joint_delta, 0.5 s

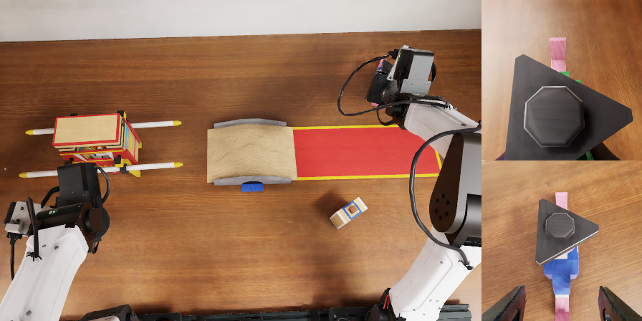R joints -8 120 76 -1 7 7, 535 -346 77, 67 -22 -71, -31 -95 -1, 50. L joints 9 71 34 -37 -43 -69, 195 401 99, 5 70 -72, 100 -9 -1, 30. Camera 66 30 793, 36 -1 -93, -3 -100 0

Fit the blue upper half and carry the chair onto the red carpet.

R498507500501491496501 L500500500500500500470
